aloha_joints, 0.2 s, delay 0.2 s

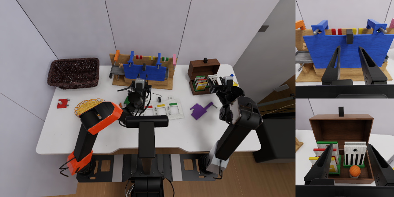R joints -18 109 -26 -77 25 -1, 435 -397 123, 98 12 -13, 12 -99 -2, 63. L joints -53 120 -54 -79 45 9, 407 20 193, 99 -11 8, -11 -99 -1, 33. Camera -113 -1 855, 50 -1 -87, -1 -100 0
[-0.922, 2.102, -0.946, -1.371, 0.781, 0.155, 0.36, -0.316, 1.910, -0.458, -1.338, 0.434, -0.021, 0.67]

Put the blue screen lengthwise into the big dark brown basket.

[-0.853, 2.172, -1.134, -1.254, 0.710, 0.131, 0.34, -0.316, 1.910, -0.458, -1.338, 0.434, -0.021, 0.66]
